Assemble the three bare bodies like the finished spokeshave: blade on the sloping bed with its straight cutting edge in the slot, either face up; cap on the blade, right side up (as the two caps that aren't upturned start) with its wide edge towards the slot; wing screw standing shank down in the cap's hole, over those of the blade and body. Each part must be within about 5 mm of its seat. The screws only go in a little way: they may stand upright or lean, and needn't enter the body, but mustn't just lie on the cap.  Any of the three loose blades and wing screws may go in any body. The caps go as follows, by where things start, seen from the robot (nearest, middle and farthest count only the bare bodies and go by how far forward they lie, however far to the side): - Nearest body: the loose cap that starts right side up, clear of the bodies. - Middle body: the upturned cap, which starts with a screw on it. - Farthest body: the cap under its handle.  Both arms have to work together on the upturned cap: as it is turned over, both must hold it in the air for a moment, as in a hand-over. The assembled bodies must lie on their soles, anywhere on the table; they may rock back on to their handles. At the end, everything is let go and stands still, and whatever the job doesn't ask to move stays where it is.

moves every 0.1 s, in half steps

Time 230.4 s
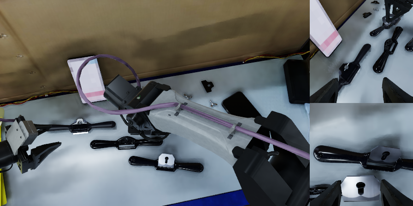C566 R496674309503597525600497499043 L436657296574545550556498417049

R434464486547496508500
R439466487545496508500
R439464489543496509500
R448464495539500510500
R457466499534502512500
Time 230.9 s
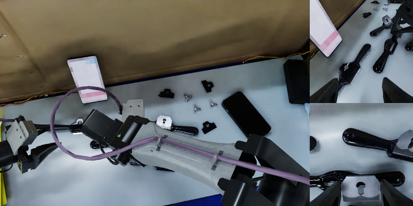C566 R487674302501591542600495507043 L436657296574545550556498417049

R465468503530502511500
R471470504528502510500
R472470504525502509500
R478470507520504511500
R480472508518504510500
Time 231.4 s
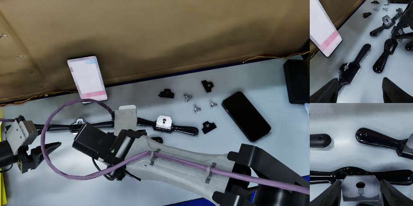C566 R483673301499587549599496509043 L436657296574545550556498417049

R480476506519504508500
R477478501519502508500
R476480497519502508500
R482482500515504507500
R489482506513506507500
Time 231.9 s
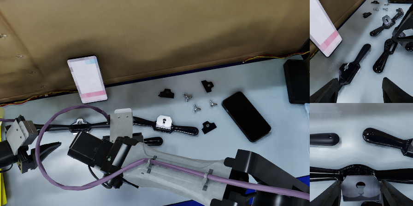C566 R481673299498585553599496510043 L436657296574545550556498417049

R492482510513506507500
R492484510511506506500
R492484510511504506500
R492484508511504506500
R492484508511504506500
R492484508511504506500
